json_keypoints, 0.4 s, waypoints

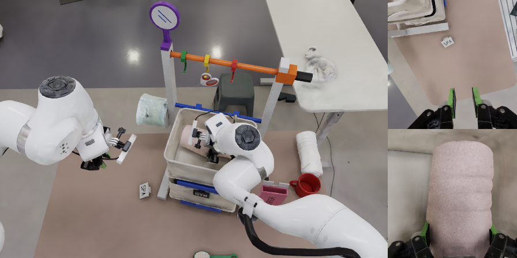R 556 -73 286, 45 24 -86, 89 -23 40, 80. L 412 255 445, 3 -2 -100, -96 26 -3, 30. Camera 3 -10 1233, 55 0 -84, -1 -100 0
{"right": {"points": [501.8, -101.9, 389.1, 512.0, -61.6, 265.9, 600.6, -84.6, 306.4]}, "left": {"points": [408.5, 257.6, 564.9, 388.2, 261.7, 444.1, 436.1, 248.6, 445.8]}}

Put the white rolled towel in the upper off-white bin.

{"right": {"points": [454.9, -129.4, 477.8, 464.7, -88.8, 354.4, 554.3, -112.3, 395.4]}, "left": {"points": [408.5, 257.6, 564.9, 388.4, 261.6, 444.1, 435.8, 248.6, 445.8]}}
